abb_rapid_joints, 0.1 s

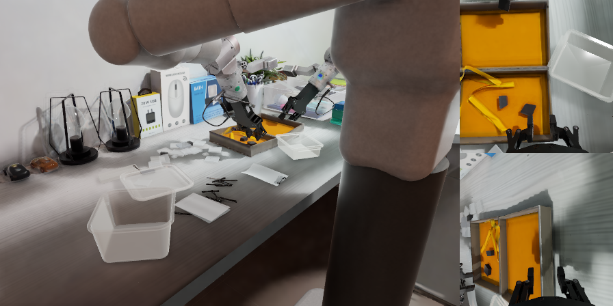R joints 9 67 -29 -92 110 47 -3, 415 -292 42, 38 56 -74, -5 -78 -62, 35. L joints -73 26 93 -93 -44 45 -34, 372 -66 57, -1 -50 -87, -100 4 -1, 25. Camera -161 605 361, 62 -68 -39, -73 -68 0
T_ROB_R: MoveAbsJ [9.4,66.8,-28.6,-92.0,109.9,47.1,-2.9], vmax, fine, tool0;
T_ROB_R: g_MoveTo 34.6;
T_ROB_L: MoveAbsJ [-72.6,25.7,92.6,-92.6,-44.3,44.9,-34.0], vmax, fine, tool0;
T_ROB_L: g_MoveTo 24.8;

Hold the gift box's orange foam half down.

T_ROB_R: MoveAbsJ [9.5,66.8,-29.0,-92.0,109.7,46.8,-2.8], vmax, fine, tool0;
T_ROB_R: g_MoveTo 34.5;
T_ROB_L: MoveAbsJ [-71.2,27.8,92.4,-94.3,-44.4,43.0,-33.3], vmax, fine, tool0;
T_ROB_L: g_MoveTo 25.3;
